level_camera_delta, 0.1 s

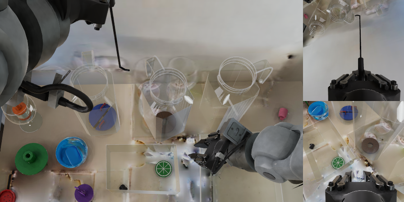R 107 884 249, -40 88 24, 52 0 86, 31. L -67 406 347, 26 66 71, -93 -3 37, 14. Camera 962, 0 92 40, 100 0 0

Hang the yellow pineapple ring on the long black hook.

R500500500500500500499 L569506509499510489486
